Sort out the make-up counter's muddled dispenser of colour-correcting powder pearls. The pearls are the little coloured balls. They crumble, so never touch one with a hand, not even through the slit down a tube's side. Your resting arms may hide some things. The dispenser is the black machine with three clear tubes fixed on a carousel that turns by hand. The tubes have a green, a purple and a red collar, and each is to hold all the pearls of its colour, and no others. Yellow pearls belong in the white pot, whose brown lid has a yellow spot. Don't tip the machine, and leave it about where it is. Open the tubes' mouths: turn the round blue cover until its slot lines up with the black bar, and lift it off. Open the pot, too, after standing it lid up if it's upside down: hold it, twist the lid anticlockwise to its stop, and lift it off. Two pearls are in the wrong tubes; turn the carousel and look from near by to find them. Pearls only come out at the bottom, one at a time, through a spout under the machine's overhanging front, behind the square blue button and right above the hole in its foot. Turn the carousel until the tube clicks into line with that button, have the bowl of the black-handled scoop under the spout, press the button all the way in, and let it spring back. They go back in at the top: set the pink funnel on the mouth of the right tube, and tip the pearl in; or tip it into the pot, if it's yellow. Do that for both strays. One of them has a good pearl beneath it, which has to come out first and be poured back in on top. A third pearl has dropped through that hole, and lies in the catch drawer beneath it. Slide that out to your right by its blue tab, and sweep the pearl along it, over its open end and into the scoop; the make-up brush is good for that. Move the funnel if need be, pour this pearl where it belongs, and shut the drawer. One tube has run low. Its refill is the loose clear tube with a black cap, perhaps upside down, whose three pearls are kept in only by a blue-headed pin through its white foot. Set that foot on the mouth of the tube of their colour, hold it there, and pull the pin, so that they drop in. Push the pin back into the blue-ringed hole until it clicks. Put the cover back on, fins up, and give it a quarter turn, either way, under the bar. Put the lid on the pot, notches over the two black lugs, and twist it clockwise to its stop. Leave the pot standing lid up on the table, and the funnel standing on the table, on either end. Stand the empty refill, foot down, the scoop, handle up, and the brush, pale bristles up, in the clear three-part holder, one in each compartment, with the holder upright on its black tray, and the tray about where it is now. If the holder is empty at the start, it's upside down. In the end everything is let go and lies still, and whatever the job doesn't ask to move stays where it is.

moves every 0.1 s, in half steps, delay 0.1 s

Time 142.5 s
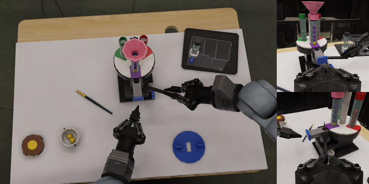C571 R522765343425561527532498595010e635697255 L505760330523538590597499475000e404706238

R498502496 L498498536
R498502496 L498498540
L496498542
L494498544e510508507
L492496540e510508505
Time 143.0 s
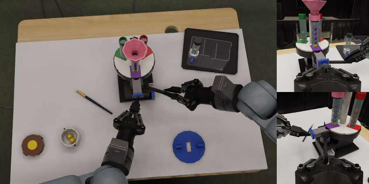C571 R522765343425561527532498595010e635697255 L504760338524539589597499475000e405706240

L492496534
L495498522
L495496514
L496496508
L496496508
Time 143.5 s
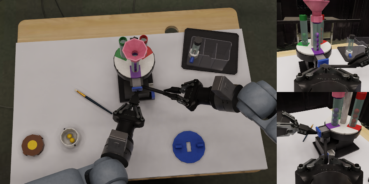C571 R522765343425561527532498595010e635697255 L504760342524539589597499475000e406707241

L496496508
L496496508
L498498496
L501498486
L501498472
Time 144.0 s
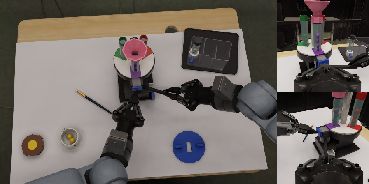C571 R522765343425561527532498595010e635697255 L504760342523538590597500475000e406707240

L504502464
L508504462
L508504464e501512480
L508504470e501512482
L505504480
